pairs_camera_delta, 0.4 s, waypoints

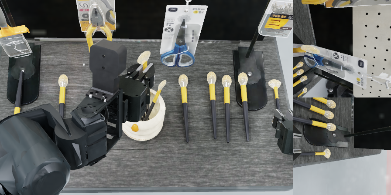R 311 45 882, -3 -37 93, 100 2 4, 20. L -2 -50 744, 41 -52 75, 91 28 -31, 7. Camera 875, 3 -47 -88

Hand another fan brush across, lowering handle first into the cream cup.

R: position x=+20 y=-3 z=+29 rotation rx=-4.8 ry=+2.3 rz=+2.0 grip=+1 | L: position x=-10 y=-4 z=+6 rotation rx=+3.3 ry=-3.5 rz=-0.5 grip=-7
